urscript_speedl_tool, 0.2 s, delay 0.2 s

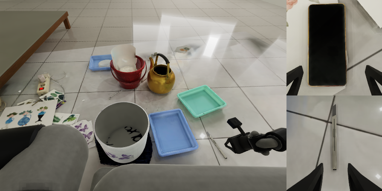R 432 650 304, -12 93 36, 95 0 32, 36. L -439 680 50, -44 87 22, 43 -1 90, 89. Base. Camera 745, 1 72 69, 100 -2 0

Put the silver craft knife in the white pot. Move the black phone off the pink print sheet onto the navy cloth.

speedl(in_tool([0.027, -0.018, 0.141, 0.08, -0.01, -0.01]), a=5) # right
rq_move(153) # right
speedl(in_tool([-0.069, -0.039, 0.028, 0.04, -0.04, -0.04]), a=5) # left
rq_move(2) # left
set_base([0.000, 0.000, 0.00])
